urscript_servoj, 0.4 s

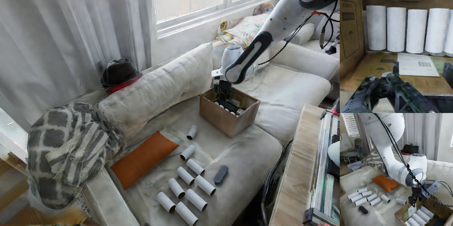R joints -41 65 10 -95 -28 159 -88, 544 -287 367, 1 0 -100, -97 23 -1, 65. Camera 275 543 1071, 47 -54 -70, -79 -61 -6
servoj([-0.7074, 1.1320, 0.1829, -1.6655, -0.4859, 2.7708, -1.5285])
rq_move(67)

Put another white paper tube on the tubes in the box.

servoj([-0.5123, 0.9339, 0.1635, -1.9987, -0.5284, 2.9199, -1.3127])
rq_move(47)
